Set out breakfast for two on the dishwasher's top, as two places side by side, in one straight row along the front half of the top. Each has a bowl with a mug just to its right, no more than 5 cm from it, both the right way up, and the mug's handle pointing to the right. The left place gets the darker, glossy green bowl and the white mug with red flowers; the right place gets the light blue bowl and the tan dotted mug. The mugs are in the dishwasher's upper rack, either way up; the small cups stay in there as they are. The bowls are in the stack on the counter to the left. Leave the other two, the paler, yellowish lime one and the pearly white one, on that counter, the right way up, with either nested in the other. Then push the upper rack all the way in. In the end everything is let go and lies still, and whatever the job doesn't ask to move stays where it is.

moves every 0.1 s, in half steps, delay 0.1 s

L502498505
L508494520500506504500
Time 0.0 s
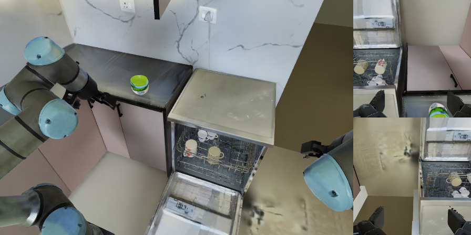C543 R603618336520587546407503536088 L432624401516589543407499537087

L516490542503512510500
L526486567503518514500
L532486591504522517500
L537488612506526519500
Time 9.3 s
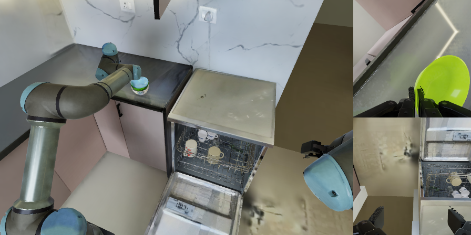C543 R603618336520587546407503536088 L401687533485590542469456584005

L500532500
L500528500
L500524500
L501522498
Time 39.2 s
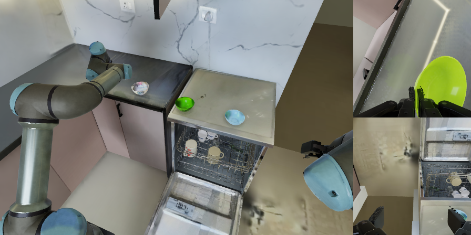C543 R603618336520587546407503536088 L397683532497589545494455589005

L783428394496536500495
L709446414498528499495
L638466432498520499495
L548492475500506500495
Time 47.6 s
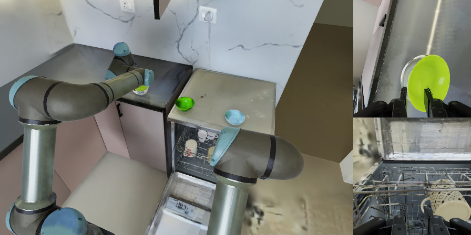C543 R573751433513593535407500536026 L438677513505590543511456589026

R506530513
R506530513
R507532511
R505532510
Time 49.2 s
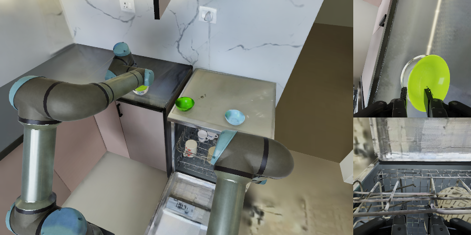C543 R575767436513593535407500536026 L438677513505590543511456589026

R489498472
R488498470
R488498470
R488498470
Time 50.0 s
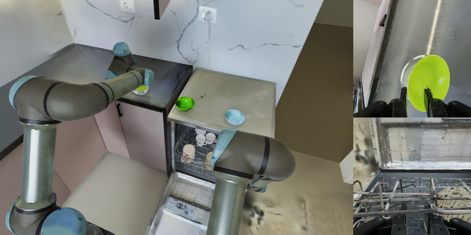C543 R571767425513593535407500536026 L438677513505590543511456589026

R488498470
R488498470
R487496467
R488496470
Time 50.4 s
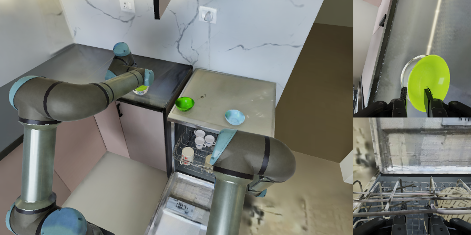C543 R569767419513593535407500536026 L438677513505590543511456589026

R488498470
R488498470
R488498468
R488498468
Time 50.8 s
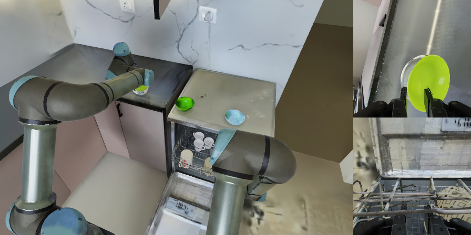C543 R566767414513593535407500536026 L438677513505590543511456589026

R488498470
R488498470
R486498469
R488498470
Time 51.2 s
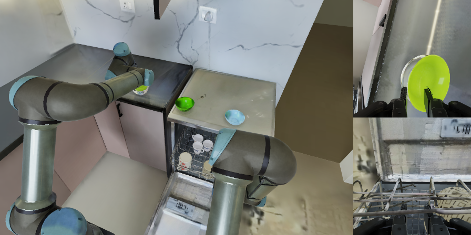C543 R564767409513593535407500536026 L438677513505590543511456589026

R488498470
R488498470
R489498472
R491498478
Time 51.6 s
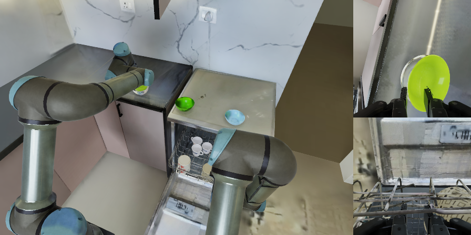C543 R562767403513593535407500536026 L438677513505590543511456589026

R495496485
R496494488
R498484495
R498476499
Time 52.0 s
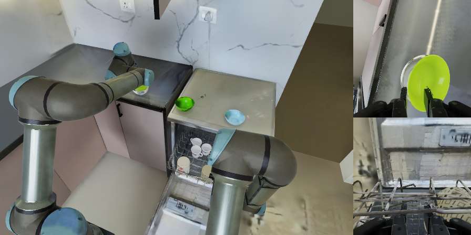C543 R562766401513593535407500536026 L438677513505590543511456589026

R499470497
R497470490
R495468485
R494468487
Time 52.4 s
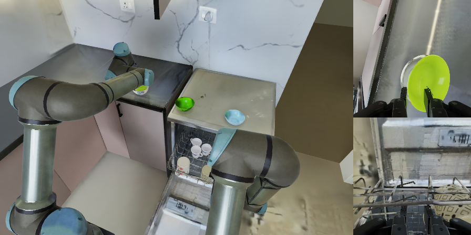C543 R561761400513593535407500536026 L438677513505590543511456589026

R494468487
R496468488
R496468488
R496468488
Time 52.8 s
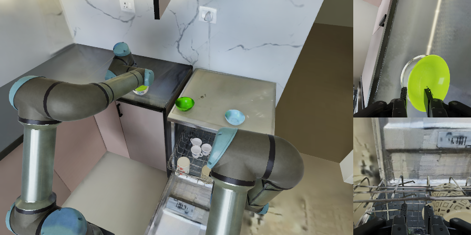C543 R560756398513593535407500536026 L438677513505590543511456589026

R496480492
R498488495
R498498499
hold
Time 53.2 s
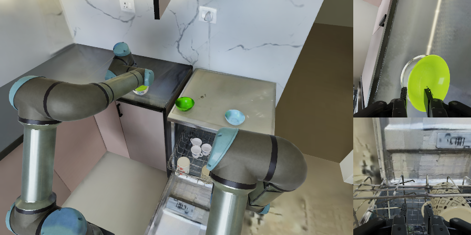C543 R560753397513593535407500536026 L438677513505590543511456589026

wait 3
R485500518500498500500
R436500562501494498500
R368498615503490497500
R301496644505488498500
R266490637507486498500
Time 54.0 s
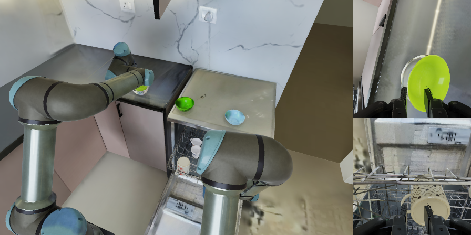C543 R540753413513592537405501531026 L438677513505590543511456589026

R270486607506488500500
R331488563504492500500
R419496528
R481502506
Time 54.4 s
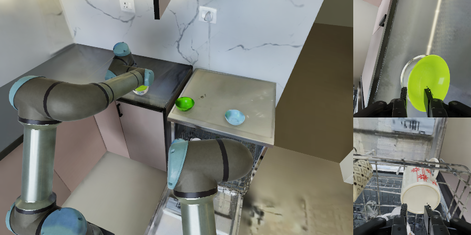C543 R508750428511590541403500526026 L438677513505590543511456589026

hold
hold
hold
R502512501498500499540
R500520504500500500540
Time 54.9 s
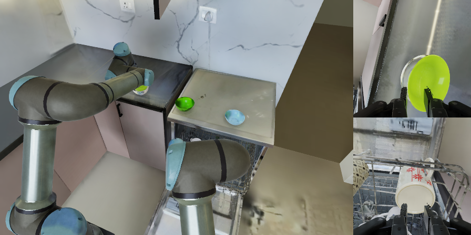C543 R508751428511591541403500526027 L438677513505590543511456589026

R502528507500500500540
R502528507500500500540
R502528507500500500537
R500528506500500500524
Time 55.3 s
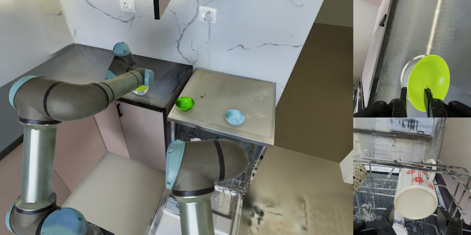C543 R508756429511591541403500526076 L438677513505590543511456589026

R502526507500500500512
R502526507
R501526509
R501526509
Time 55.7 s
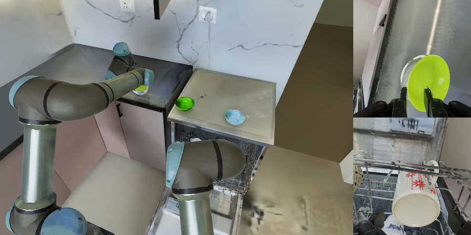C543 R509760430511591540403500526088 L438677513505590543511456589026

R501524509
R501524509
R501524509
R503524510
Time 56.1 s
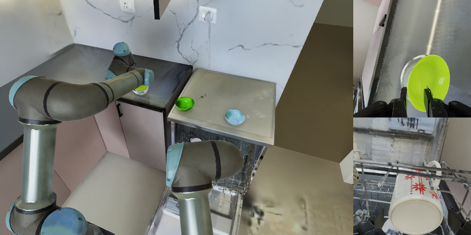C543 R509765432511591540403500526088 L438677513505590543511456589026

R503522510
R502522511
R502520511
R503522510
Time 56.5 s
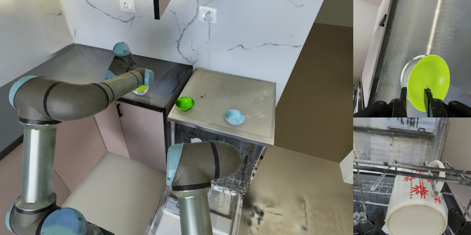C543 R509769434511591540403500526088 L438677513505590543511456589026

R502514505500500500460
R501506503500500500460
R499498502502500501460
R500498500502500501460
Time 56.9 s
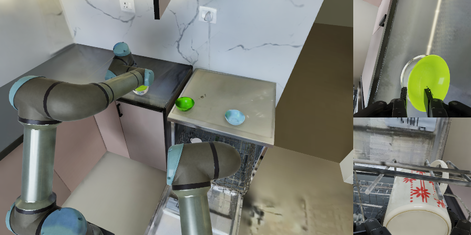C543 R510771434511591540403500526077 L438677513505590543511456589026

R500498500502500501460
R501500498500500500460
R500488504
R502478507
R503468510
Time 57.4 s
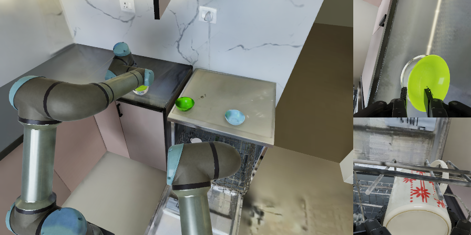C543 R510770434511591540403500526077 L438677513505590543511456589026

R503462510
R502462507
R500462504
R501472503
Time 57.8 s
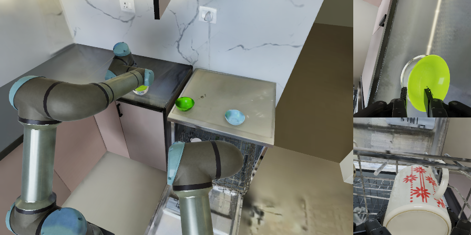C543 R510765436511591541403500526078 L438677513505590543511456589026

R499472502
R499470502
R499462502
R499462502
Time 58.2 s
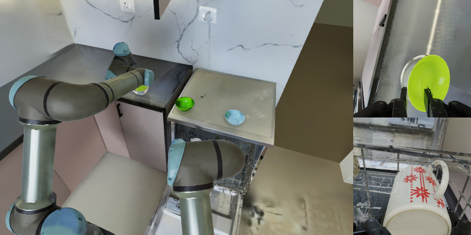C543 R510759436511591541403500526078 L438677513505590543511456589026

R499462502
R499462502
R500462500
R500462500
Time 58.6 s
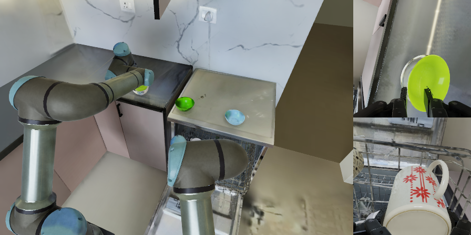C543 R510753436511591541403500526078 L438677513505590543511456589026

R499462502
R499462502
R499462502
R500462500
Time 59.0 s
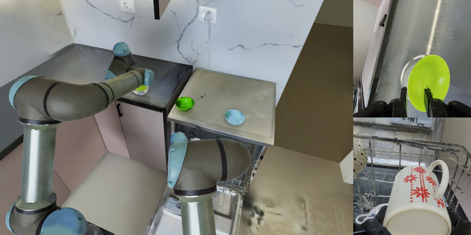C543 R510748436511591541403500526078 L438677513505590543511456589026

R499474502
R500486500
R499496502
R499496502
